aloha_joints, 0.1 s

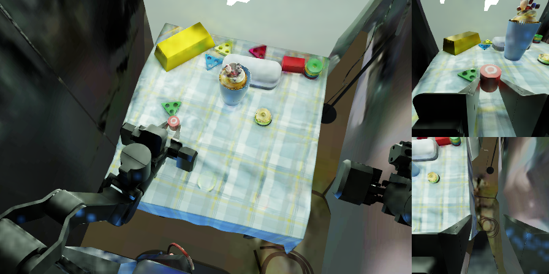R joints -2 83 85 -67 0 0, 331 -265 216, 42 -2 -91, -4 -100 0, 44. L joints -16 105 24 61 -7 -3, 403 158 48, 93 -13 -33, -14 -99 1, 24. Camera 149 2 753, 33 9 -94, 26 -96 0
[-0.277, 1.824, 0.427, 1.058, -0.130, -0.050, 0.28, -0.042, 1.444, 1.479, -1.167, 0.004, -0.002, 0.52]

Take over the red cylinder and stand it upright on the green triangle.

[-0.228, 1.880, 0.479, 1.066, -0.086, -0.036, 0.16, -0.042, 1.444, 1.479, -1.167, 0.004, -0.002, 0.53]
